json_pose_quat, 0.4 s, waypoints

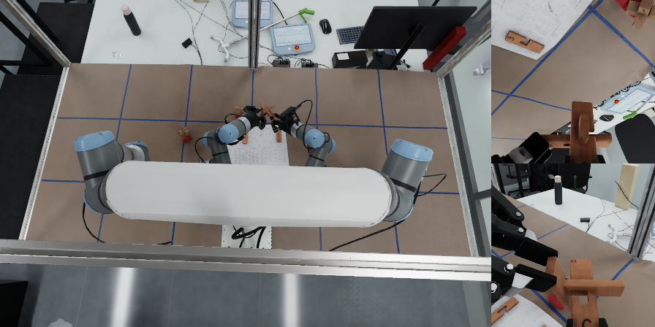R 501 -123 278, 62 52 -59, 66 -75 3, 27. L 505 -59 318, 65 -50 -58, 71 66 22, 28. Camera -181 -4 1635, 30 1 -95, 3 -100 -1
{"right": {"position": [0.501, -0.123, 0.278], "rotation": [0.146, -0.832, -0.322, -0.428], "gripper": 0.027}, "left": {"position": [0.505, -0.059, 0.318], "rotation": [0.450, 0.400, 0.794, -0.086], "gripper": 0.028}}

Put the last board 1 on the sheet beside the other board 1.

{"right": {"position": [0.501, -0.122, 0.279], "rotation": [0.147, -0.831, -0.322, -0.429], "gripper": 0.000}, "left": {"position": [0.493, -0.045, 0.317], "rotation": [0.450, 0.399, 0.794, -0.086], "gripper": 0.000}}
